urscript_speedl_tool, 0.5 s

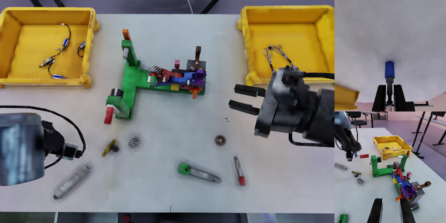R 138 347 136, -83 39 40, 40 -9 91, 22. L -386 551 68, -48 87 13, -25 0 -97, 8. Camera 602, 0 96 29, 100 0 0

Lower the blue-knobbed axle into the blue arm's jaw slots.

speedl(in_tool([-0.038, -0.045, -0.022, 0.21, -0.13, -0.30]), a=5) # right
rq_move(138) # right
speedl(in_tool([0.000, 0.000, 0.000, 0.00, 0.00, 0.00]), a=5) # left
rq_move(255) # left
